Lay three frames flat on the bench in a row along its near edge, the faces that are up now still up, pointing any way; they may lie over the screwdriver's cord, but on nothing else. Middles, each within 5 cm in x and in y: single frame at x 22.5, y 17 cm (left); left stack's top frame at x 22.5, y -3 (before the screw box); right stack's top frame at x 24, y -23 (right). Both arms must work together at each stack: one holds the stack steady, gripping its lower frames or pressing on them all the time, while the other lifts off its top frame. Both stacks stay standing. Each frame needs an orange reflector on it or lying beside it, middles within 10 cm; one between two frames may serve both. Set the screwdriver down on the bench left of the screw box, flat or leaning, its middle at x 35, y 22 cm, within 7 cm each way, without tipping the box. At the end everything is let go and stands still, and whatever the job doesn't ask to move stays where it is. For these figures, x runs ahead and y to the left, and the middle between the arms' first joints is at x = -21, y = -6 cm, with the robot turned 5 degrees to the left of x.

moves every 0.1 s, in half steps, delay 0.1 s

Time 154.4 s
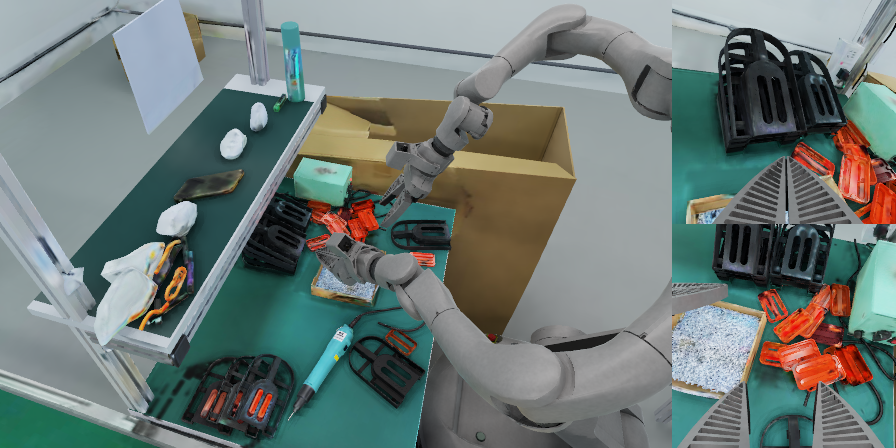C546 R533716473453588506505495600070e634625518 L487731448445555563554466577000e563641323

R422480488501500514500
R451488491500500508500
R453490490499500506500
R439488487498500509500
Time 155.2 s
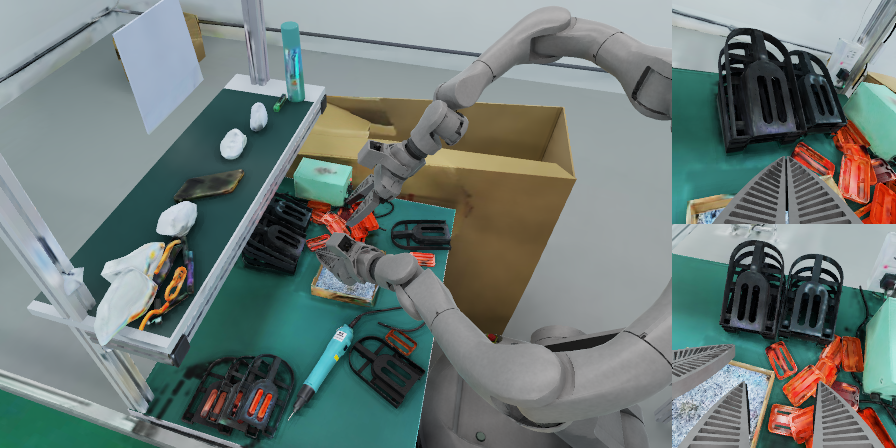C546 R511712470442581506505496600070e624624513 L487731448445555563554466577000e563641323

R427490481498500513500
R454496484497500507500
R456500482499504506500
R442502474500508508500
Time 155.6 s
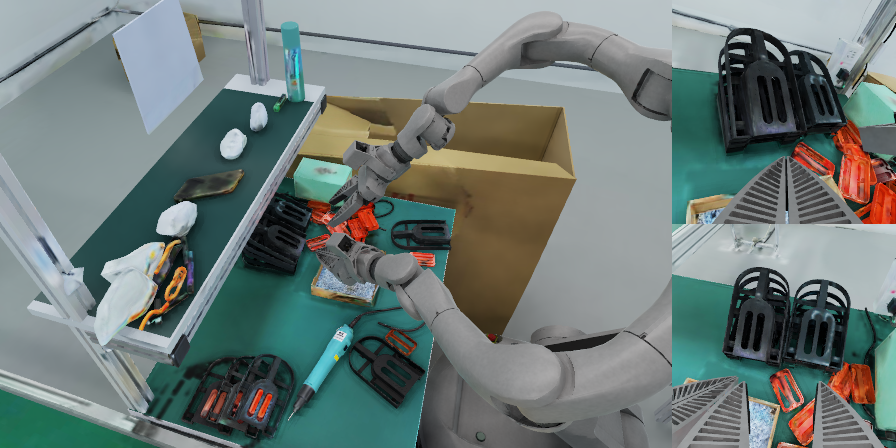C546 R499710468437578506506497600070e618626509 L487731448445555563554466577000e563641323

R433504468500510510500
R459504477499506506500
R469510473499506504500
R465510474501510504500
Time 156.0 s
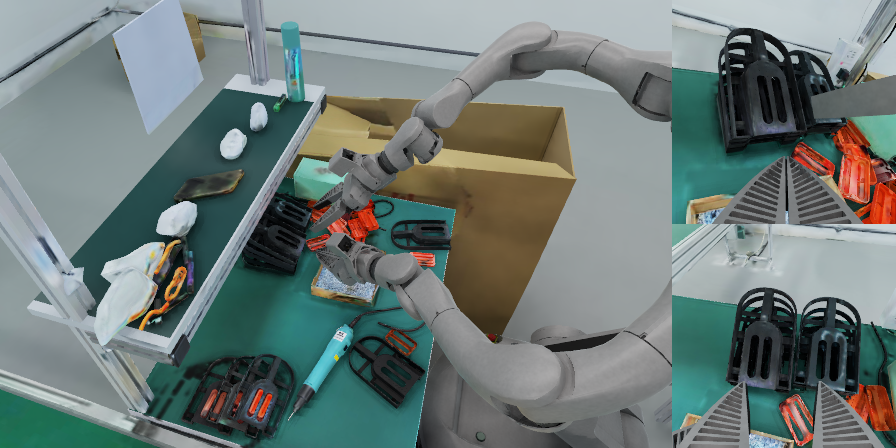C546 R488710463433574510512498599070e611629502 L487731448445555563554466577000e563641323

R466512470501510504500
R474512472499506504500
R482512479498506502500
R485508485
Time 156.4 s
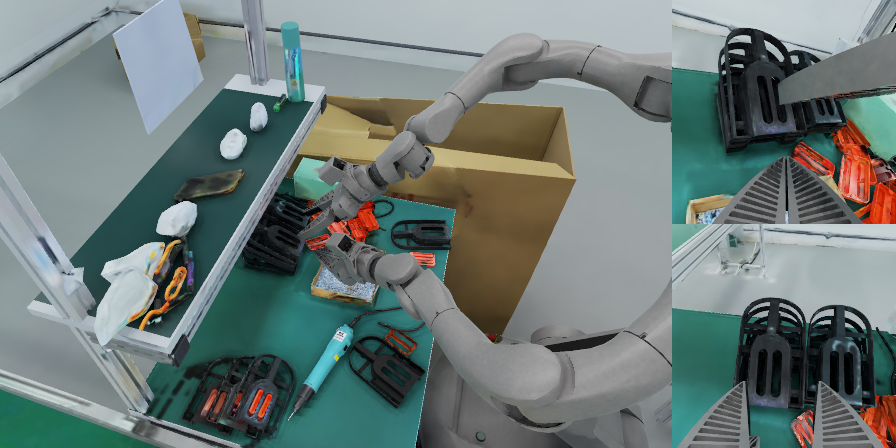C546 R482712459432572514517497599070e607632496 L487731448445555563554466577000e563641323

R487506486498504502500
R492506489
R494506491e490490490
R492504491500504500500e488486488
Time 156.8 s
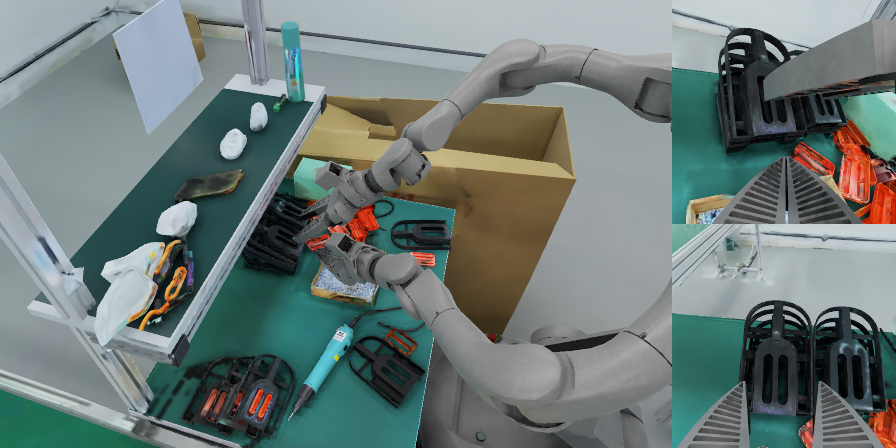C546 R480714457431571515519498598070e604633493 L487731448445555563554466577000e563641323

R488496492
R488496492498504502500
R495504495
R501506496
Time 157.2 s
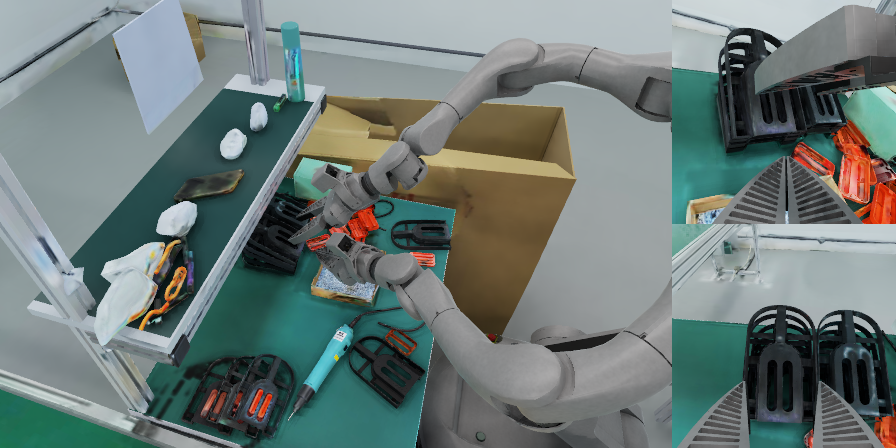C546 R478713456430570516521498598070e603632491 L487731448445555563554466577000e563641323

R504506497
R504506499
R504506499
R504506499
R502504500
